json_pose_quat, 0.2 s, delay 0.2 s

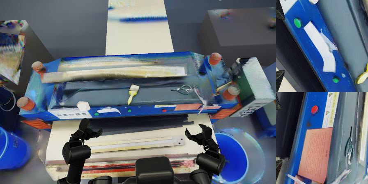R 380 -338 310, 79 20 -57, 26 -97 1, 95. L 423 344 329, 62 -31 -72, -52 -85 -8, 95. Camera 78 48 1450, 46 -1 -89, -5 -100 -1
{"right": {"position": [0.380, -0.338, 0.310], "rotation": [0.054, -0.879, -0.119, -0.458], "gripper": 0.095}, "left": {"position": [0.423, 0.344, 0.329], "rotation": [0.064, 0.888, -0.266, 0.369], "gripper": 0.095}}

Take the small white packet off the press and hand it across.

{"left": {"position": [0.471, 0.358, 0.364], "rotation": [0.053, 0.873, -0.389, 0.291]}}
